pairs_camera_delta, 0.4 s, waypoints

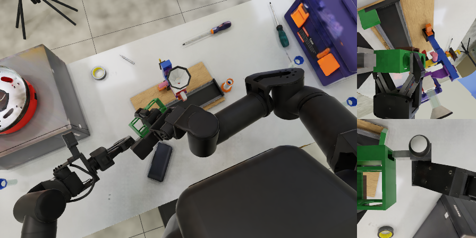R -123 10 745, -54 -2 84, -59 -71 -39, 68. L -175 79 702, 73 -50 47, 55 1 -84, 18. Camera 893, 0 -19 -98

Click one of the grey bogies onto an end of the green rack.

R: position x=+0 y=+0 z=+0 grip=-41 | L: position x=+3 y=-4 z=+1 rotation rx=+0.0 ry=+0.0 rz=+0.2 grip=-18
